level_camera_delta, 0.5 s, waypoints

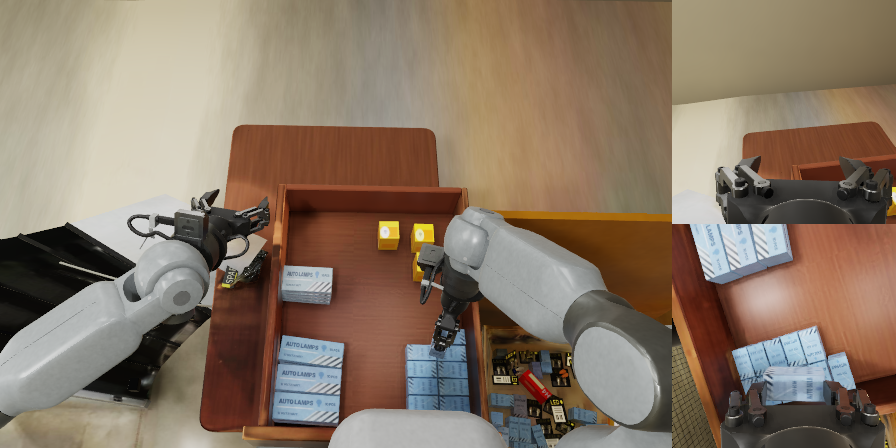R 201 1047 289, -3 97 -22, 31 22 93, 60. L -167 858 491, 16 57 81, 98 -2 -18, 89. Camera 1249, 0 89 45, 100 0 0

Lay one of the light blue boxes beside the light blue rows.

R454521468506486501495
